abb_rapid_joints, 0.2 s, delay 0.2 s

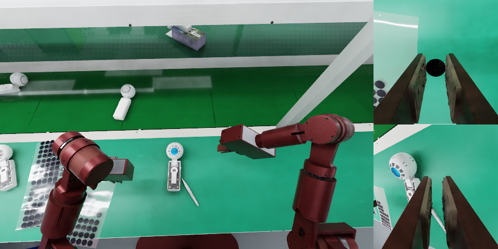R joints 136 -101 -86 -101 22 115 23, 449 -113 130, 19 53 -82, -13 -82 -56, 7. L joints 51 107 -56 -105 2 133 -37, 365 236 68, 0 1 -100, 1 -100 -1, 15. Base. Head 0 60. Camera 227 5 675, 50 0 -87, 0 -100 0
T_ROB_R: MoveAbsJ [136.0,-101.3,-85.6,-100.6,22.4,114.7,22.9], vmax, fine, tool0;
T_ROB_R: g_MoveTo 7.2;
T_ROB_L: MoveAbsJ [50.8,107.2,-55.8,-105.3,1.6,133.4,-37.3], vmax, fine, tool0;
T_ROB_L: g_MoveTo 14.6;
Set_base [0.0,0.0,0.0];
Set_head [0.0,59.8];

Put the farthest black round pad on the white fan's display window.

T_ROB_R: g_MoveTo 6.9;
T_ROB_L: MoveAbsJ [46.7,115.2,-48.1,-91.7,-0.8,127.6,-48.7], vmax, fine, tool0;
T_ROB_L: g_MoveTo 9.8;
Set_base [0.0,0.1,0.0];
Set_head [0.0,59.7];
